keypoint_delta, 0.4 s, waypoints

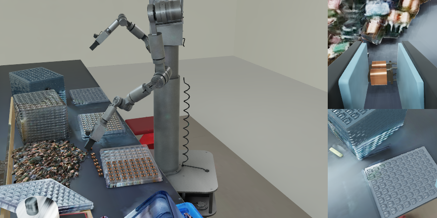R -479 481 2571, -72 69 6, 5 -3 100, 82. L -391 848 1763, -55 82 -17, -16 10 98, 20. Base. Camera 885, 0 34 94, 100 0 0

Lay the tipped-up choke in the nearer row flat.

R500500499498499501499498501 L518513504470476492470478501 B500500500
